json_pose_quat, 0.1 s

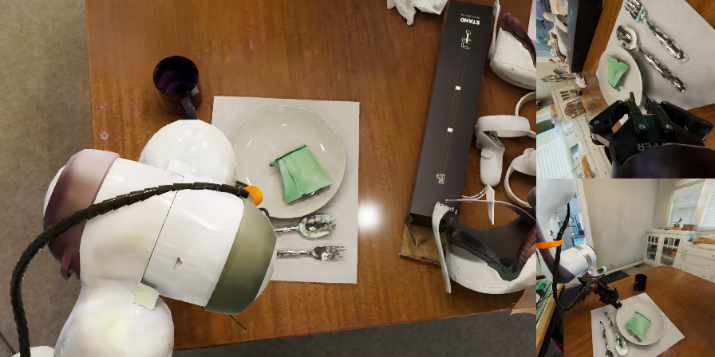R 412 -146 54, 52 -50 -69, -48 50 -72, 22. Camera 15 -216 1390, 31 1 -95, 4 -100 0
{"arm": {"position": [0.412, -0.146, 0.054], "rotation": [0.156, -0.349, 0.851, -0.359], "gripper": 0.022}}

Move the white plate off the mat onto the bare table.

{"arm": {"position": [0.417, -0.154, 0.030], "rotation": [0.146, -0.354, 0.853, -0.354]}}
